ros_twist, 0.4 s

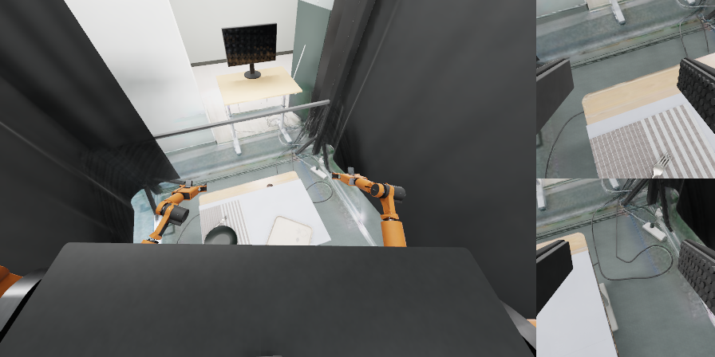R 608 -398 363, 72 1 -69, -1 -100 -3, 73. L 549 384 328, 74 -1 -67, -2 -100 0, 72. Base. Camera 56 -1 1126, 56 0 -83, 1 -100 1

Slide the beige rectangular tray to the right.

right_twist: {linear: {x: 0.000, y: 0.000, z: -0.070}, angular: {x: 0.00, y: 0.00, z: 0.00}}
right_gripper: {position: 0.073}
left_twist: {linear: {x: 0.000, y: 0.000, z: -0.071}, angular: {x: 0.00, y: 0.00, z: 0.00}}
left_gripper: {position: 0.072}
cmd_vel: {linear: {x: 0.000, y: 0.000}, angular: {z: 0.000}}
